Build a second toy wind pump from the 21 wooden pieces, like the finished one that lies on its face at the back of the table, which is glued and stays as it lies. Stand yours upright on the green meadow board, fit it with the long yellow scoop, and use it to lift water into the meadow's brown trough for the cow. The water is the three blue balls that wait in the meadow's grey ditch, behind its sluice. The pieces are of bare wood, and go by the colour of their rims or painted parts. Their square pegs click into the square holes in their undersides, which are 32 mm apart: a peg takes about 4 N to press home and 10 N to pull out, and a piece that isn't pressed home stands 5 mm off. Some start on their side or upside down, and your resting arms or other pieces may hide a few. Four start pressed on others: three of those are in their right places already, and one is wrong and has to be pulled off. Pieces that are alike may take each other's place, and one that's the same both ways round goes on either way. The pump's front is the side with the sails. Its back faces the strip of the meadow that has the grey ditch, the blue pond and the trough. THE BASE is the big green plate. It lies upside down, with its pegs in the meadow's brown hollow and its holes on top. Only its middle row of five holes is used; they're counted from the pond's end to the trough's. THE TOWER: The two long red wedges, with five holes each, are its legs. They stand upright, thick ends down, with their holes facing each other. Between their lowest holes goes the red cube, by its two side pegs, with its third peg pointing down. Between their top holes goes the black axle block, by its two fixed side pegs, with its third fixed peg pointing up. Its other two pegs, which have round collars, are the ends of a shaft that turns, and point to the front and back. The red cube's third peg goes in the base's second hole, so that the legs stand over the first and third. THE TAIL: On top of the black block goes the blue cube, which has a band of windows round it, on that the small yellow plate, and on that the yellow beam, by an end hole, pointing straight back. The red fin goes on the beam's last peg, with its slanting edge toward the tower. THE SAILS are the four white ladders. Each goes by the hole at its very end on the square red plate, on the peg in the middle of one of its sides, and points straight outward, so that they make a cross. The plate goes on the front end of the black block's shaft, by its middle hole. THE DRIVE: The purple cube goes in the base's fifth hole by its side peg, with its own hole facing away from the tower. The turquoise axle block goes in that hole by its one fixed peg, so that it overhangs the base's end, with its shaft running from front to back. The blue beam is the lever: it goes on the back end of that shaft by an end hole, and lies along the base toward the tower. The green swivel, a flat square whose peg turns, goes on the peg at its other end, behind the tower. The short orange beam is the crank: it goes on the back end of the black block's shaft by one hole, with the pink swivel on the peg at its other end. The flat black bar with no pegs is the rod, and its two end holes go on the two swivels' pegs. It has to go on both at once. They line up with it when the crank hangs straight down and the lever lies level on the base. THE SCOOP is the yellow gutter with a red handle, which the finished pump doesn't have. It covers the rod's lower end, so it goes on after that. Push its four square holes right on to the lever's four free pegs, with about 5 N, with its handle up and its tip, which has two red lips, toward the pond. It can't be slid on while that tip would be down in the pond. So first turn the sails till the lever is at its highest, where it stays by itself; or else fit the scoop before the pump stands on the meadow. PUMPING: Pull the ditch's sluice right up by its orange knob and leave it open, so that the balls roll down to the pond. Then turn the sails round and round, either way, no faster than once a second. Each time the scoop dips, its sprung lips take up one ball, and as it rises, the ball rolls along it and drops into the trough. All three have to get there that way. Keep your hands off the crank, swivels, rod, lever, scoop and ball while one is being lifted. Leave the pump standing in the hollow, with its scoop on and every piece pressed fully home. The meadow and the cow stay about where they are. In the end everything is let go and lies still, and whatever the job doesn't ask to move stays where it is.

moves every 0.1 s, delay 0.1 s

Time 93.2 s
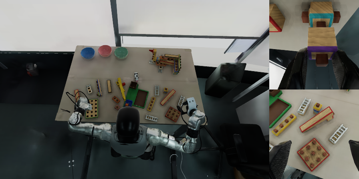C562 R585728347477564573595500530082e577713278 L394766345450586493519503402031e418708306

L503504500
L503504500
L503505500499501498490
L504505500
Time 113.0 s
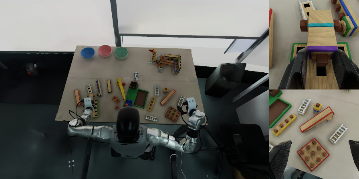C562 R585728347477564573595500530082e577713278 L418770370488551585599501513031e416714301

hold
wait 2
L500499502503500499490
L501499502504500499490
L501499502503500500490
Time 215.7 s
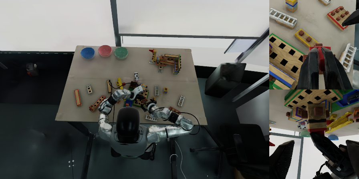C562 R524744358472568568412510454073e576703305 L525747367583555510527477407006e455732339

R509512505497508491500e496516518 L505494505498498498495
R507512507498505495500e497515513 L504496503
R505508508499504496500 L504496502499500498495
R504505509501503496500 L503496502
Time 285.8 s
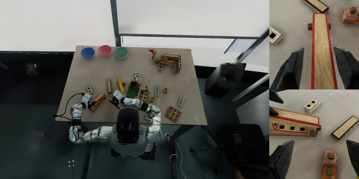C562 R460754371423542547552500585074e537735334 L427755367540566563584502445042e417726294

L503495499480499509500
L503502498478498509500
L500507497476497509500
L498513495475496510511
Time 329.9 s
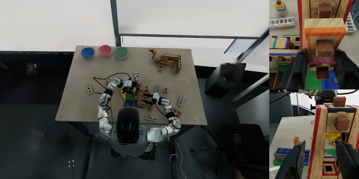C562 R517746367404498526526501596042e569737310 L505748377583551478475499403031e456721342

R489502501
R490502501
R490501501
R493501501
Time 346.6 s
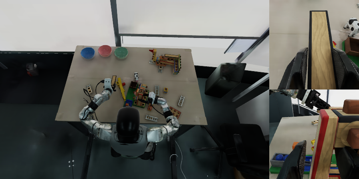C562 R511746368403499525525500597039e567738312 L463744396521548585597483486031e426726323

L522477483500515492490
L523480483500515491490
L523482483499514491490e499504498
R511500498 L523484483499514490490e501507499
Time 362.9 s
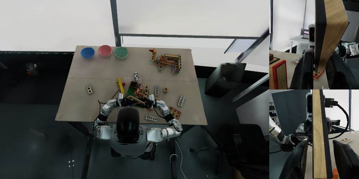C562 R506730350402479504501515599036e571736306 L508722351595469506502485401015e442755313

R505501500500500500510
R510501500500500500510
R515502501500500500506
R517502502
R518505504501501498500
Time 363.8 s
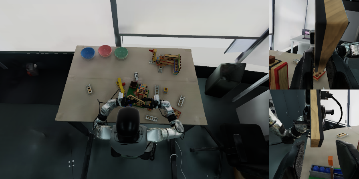C562 R515734352401485505503515599044e572734305 L507718353595472512507484402015e441753315

R506508506501502492500 L495478512494490507490
R506510506501502491500 L493475518493486509490
R505507505501502493500 L494480512495489507490
R504508505500502493500 L494493513493489507490
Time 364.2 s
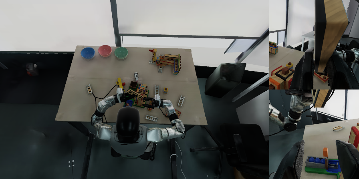C562 R517737353400494507506513599044e573732305 L506708356595481525521482404015e439746323

R505509506500502491500 L492499519492485509490
R505511508501503489500 L491501522492483511490
R505512508501503489500 L490506523491482511490
R505512508501503489500 L490513525491481511490
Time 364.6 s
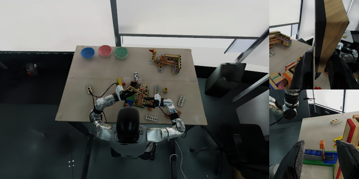C562 R518740355400504509509512599044e574731306 L504708362590494543540479411015e438741327

R505512509500503489500 L490516525491481511490
R505512509500503489500 L489520525491481511490
R505512508500504489500 L489521524491482511490
R505512508501504489500 L489523524491482512490
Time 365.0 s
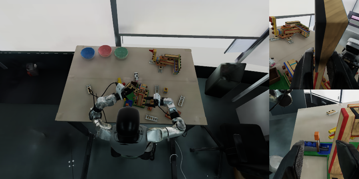C562 R520744358402516512514511598044e574729307 L502713370579510561561478424015e438737329

R504511508501503489500 L488525524491481512490
R504511508501502489500 L487529524492481512490
R505511508501503488500 L487531524492481511490
R505512509501504489500 L487533524493481511490
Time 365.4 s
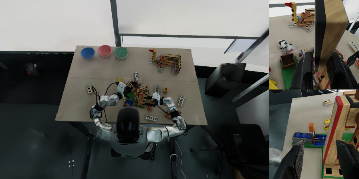C562 R521747360405528515518508598044e574727308 L499722376563526573578482439015e439736331

R504511508501503489500 L487536524493480511490
R503508506501502493500 L489526519496485508490e513509502
R503507505501502493500 L489528516496488507490e512513499
R503507506501502493500 L487533516497488508490
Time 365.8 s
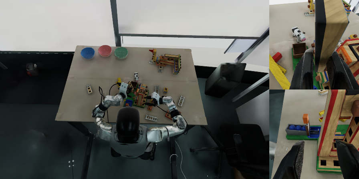C562 R522750362409536517521506598044e574726309 L498733381549537579587486453015e443739331

R502507506501502492500 L486537517497486508490
R502507506501502492500 L489539515497487508490
R501508506500502493500 L491537514498489507490
R502507506501502494500 L492532512499491506490
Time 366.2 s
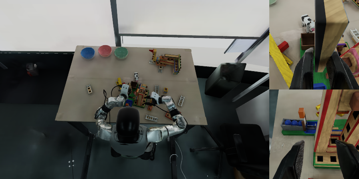C562 R522753364412544519523504597044e574726310 L496747385535544583593491466015e446744329

R502506505501502495500 L493526510500493505490
R502503504501502496500 L494515507500495504490
R498503503 L499511505500496503490
R496503503 L503510504500497503490
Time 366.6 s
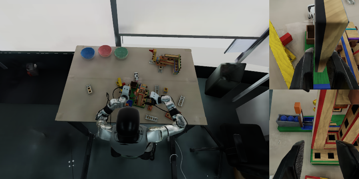C562 R522755364414548520525503597044e573726311 L495754387529547584595494470015e448747327

R496503503 L504510504500496503490
R497502503 L502509503500496503490
R498502503 L501507503501497502490
R498502503501500498500 L501507503501497502490
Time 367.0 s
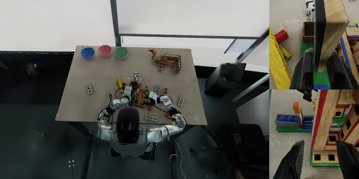C562 R520756365415548520525503597044e573726312 L498757387527547584596495472015e451748327

R498502503 L501507503500497503490
R498502504 L502507503500497503490
R499501503 L499505503501497503490
R500500503 L498501503502498502490
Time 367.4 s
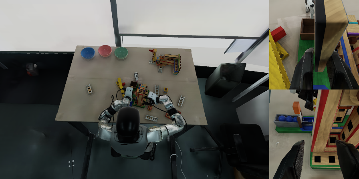C562 R519756365415548520524503597044e573727312 L500759387525548584596496474015e452749327

R501500502 L497499503
R501500502 L497500502
R501499502 L497500502
R501499502 L497500502
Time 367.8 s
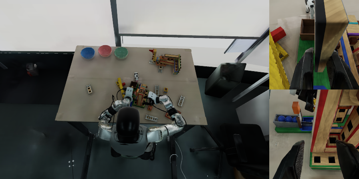C562 R519757365415549520524503597044e572727312 L500759387524548585597497474015e452749327

R501499502 L497500502
L498500501
hold
hold
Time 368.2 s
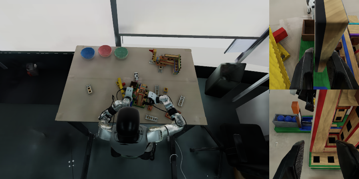C562 R520756366415549520525502597044e572727313 L499759388523547585597498475015e452749327

hold
R494501501499501500500
R489503500
R486504499498500500500
R489504498
R491504499
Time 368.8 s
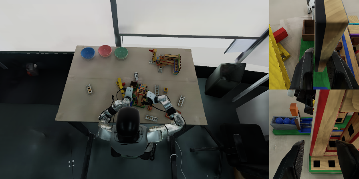C562 R516757366416549521526503597044e571727314 L499759388523548585597498475015e452749327

R492504500499500499500
R492504500
R492504500
R492504499
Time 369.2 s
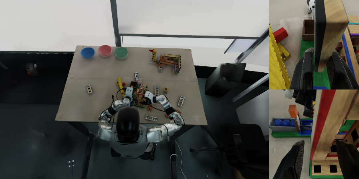C562 R514758367416550521526504596044e571728315 L499759388523548585597498475015e452749327

R494503499
R497502499
R498501499500499501460
R498500499500499501460
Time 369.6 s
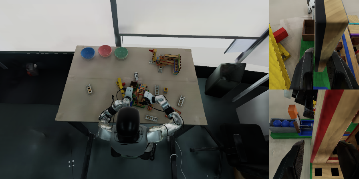C562 R513759367416550521526504596031e570729316 L499759388523548585597498475015e452749327

R498500499500500501469
R498500498499499500476
R498500498500499500476
R499500499500499500476
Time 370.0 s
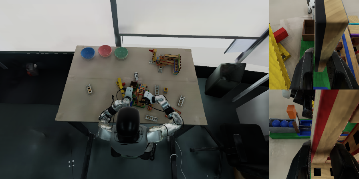C562 R513759367416550521527504596025e570729316 L499759388523548585597498475015e452749327

R498500499
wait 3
L500500494
L501500489
L502500487
L502500490
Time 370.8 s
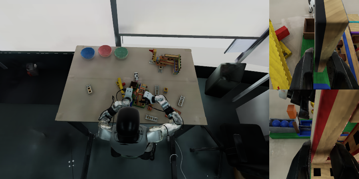C562 R513759367416550521526503596025e570729316 L498759386521547586597499476015e452750326

L503501490500502500490
L503501490
L503501489
L503501490
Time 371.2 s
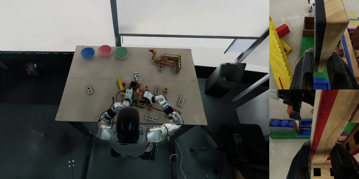C562 R513759367416550521526503596025e570729316 L498759383522546586597499476015e451751324

L503502491
L503502494
L503502496
L502502497
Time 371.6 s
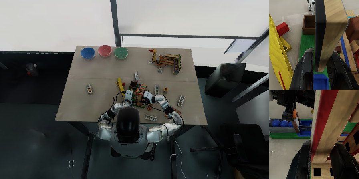C562 R513759367416550521526503596025e570729316 L498759381522546586597499476015e451752323

L503502497
L503502497
L502502498
L502501499
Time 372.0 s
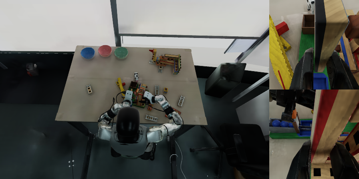C562 R513759367416550521526503596025e570729316 L498759381522547586597499475015e451752323

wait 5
L500502500499500501490
L500503500498500502490
L501503501
L502502500
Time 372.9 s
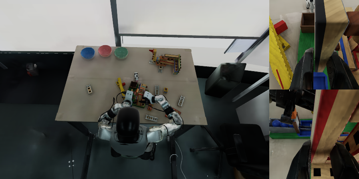C562 R513759367416550521526503596025e570729316 L499760381522548585597500475015e452752324

L502501500
hold
L501500501
hold
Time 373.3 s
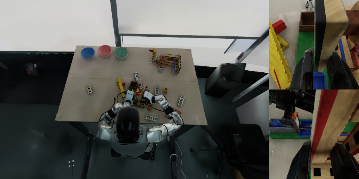C562 R513759367416550521526503596025e570729316 L500760380522549585597500475015e452752324

L501501500
hold
L500500500
L501501500
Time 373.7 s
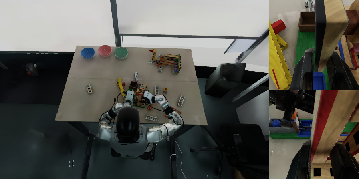C562 R513759367416550521526503596025e570729316 L500760380522549584597500475015e453752324

L502501500
L502501500
L502501499
L502500499
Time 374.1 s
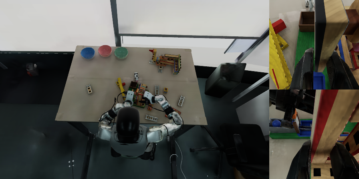C562 R513759367416550521526503596025e570729316 L500760380521549585597500475015e453752324

L502500499
L502500499
L502500500
L502500500
L502500500
L502500499
hold
L500500500
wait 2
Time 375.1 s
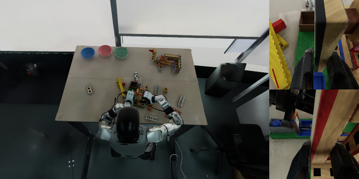C562 R513759367416550521526503596025e570729316 L500760380521549585597501475015e453752324

hold
L497500501500499500490
L494500502
L493499502
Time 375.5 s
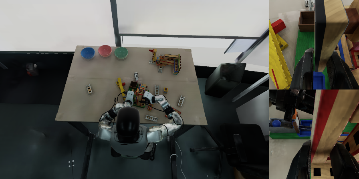C562 R513759367416550521526503596025e570729316 L500760380522549584597500475015e453752324

L493499503
L492499503499498500490
L493499503
L493499503
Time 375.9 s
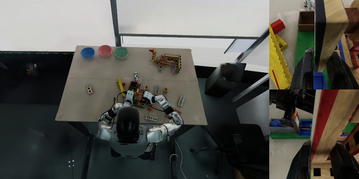C562 R513759367416550521526503596025e570729316 L500760380524550583596500473015e452751324

L493499503500497501490
L493499503500497501490
L493499503500497501490
L495500503
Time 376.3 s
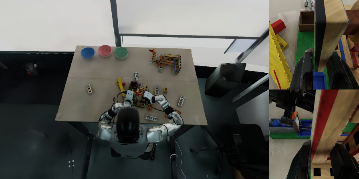C562 R513759367416550521526503596025e570729316 L499760381522550584597500474015e452751324

L497500502
L498500501
hold
hold
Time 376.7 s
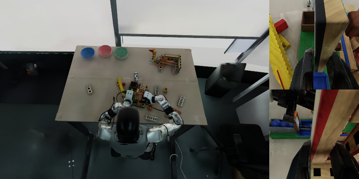C562 R513759367416550521526503596025e570729316 L499760381521550584597501475015e452751324

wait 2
L501500499501501499490
L502500499
L503500498
L504500498
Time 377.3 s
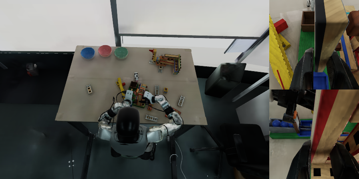C562 R513759367416550521526503596025e570729316 L499760381522550584597500475015e452751324

L504500498
L504500499
L503500499
L503500499
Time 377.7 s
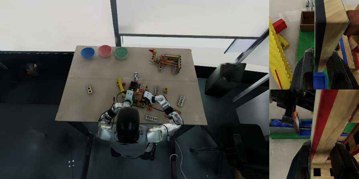C562 R513759367416550521526503596025e570729316 L499760381522550584597499474015e452751324

L503500499
L503500499
L503500499
L502500500
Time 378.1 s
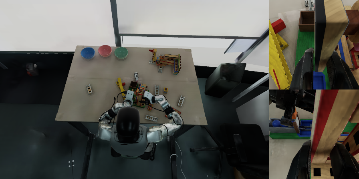C562 R513759367416550521526503596025e570729316 L500760380522550584597499475015e453751324

L502500500
L503501499
L502501499
hold
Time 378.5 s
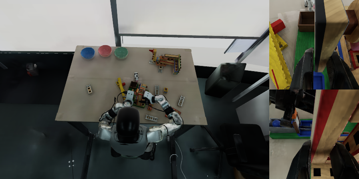C562 R513759367416550521526503596025e570729316 L501760380522549584597500475015e453751324

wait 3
L499501500
L496501501
L496501501499501500490
L496501501498502501490
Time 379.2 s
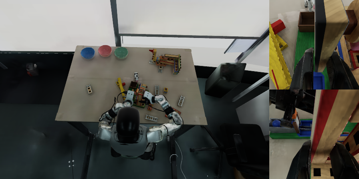C562 R513759367416550521526503596025e570729316 L500760380522549584597500474015e453751324

L497501501
hold
hold
L498499501
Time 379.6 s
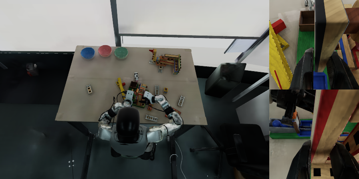C562 R513759367416550521526503596025e570729316 L500760381523550583596501473015e452751325

L498499501
hold
hold
hold
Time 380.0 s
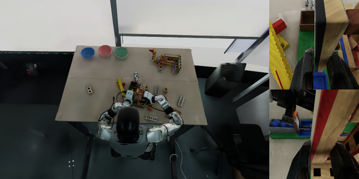C562 R513759367416550521526503596025e570729316 L499760381523551583596501473015e452751325

hold
L501500500
L503500500
L504500500
L504500500
L503501499
L503501499
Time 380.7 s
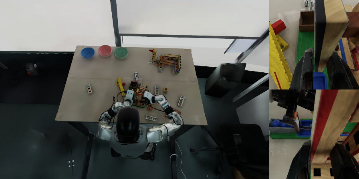C562 R513759367416550521526503596025e570729316 L500760381523551583596500473015e452751325

L503501499
L503501499
L503500499
L503500499
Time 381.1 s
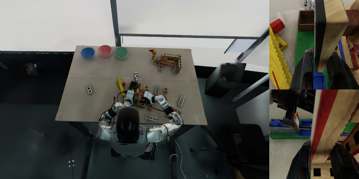C562 R513759367416550521526503596025e570729316 L500760381523551583596501473015e453751325

L503500499
L503500499
L503500499
L503500499
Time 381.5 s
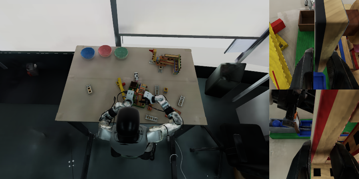C562 R513759367416550521526503596025e570729316 L500760381522551583597501474015e453751325

L503500499
L503500499
L503500499
L503500498
L503500498
L500500500500500500490
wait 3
L497500501
L494500502
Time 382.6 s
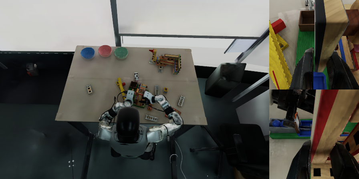C562 R513759367416550521526503596025e570729316 L500760381522551583597501474015e453751325

L494500501
L494499500
L494498500
L494498501
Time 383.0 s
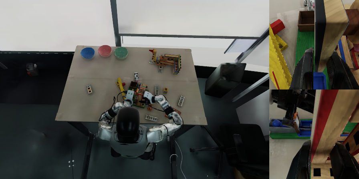C562 R513759367416550521526503596025e570729316 L500760381523551583596501473015e453751325

L494499501
L494500501
L494500501
L494499502
